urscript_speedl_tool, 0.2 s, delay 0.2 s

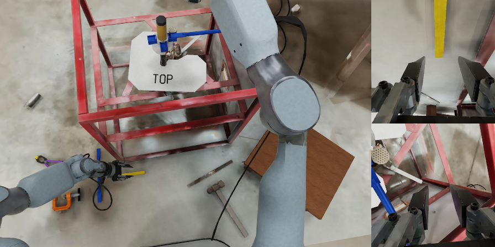R 42 624 646, -9 86 50, 10 -49 87, 28. L -201 1233 183, 55 83 7, -12 -1 99, 39. Camera 1297, 4 94 33, 100 -5 0

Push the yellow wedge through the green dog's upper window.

speedl(in_tool([0.000, 0.000, 0.000, 0.00, 0.00, 0.00]), a=5) # right
rq_move(186) # right
speedl(in_tool([0.021, -0.003, 0.102, 0.00, 0.00, -0.06]), a=5) # left
rq_move(155) # left
